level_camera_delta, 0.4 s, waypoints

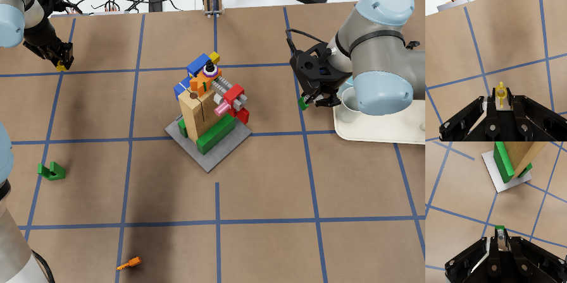R 207 673 422, -16 98 8, -34 -13 93, 17. L -460 716 578, 0 100 0, 98 0 -20, 28. Camera 809, -4 91 41, 100 4 0

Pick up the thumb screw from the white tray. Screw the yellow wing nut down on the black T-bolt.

R425421429499573563483 L592441465500402501472
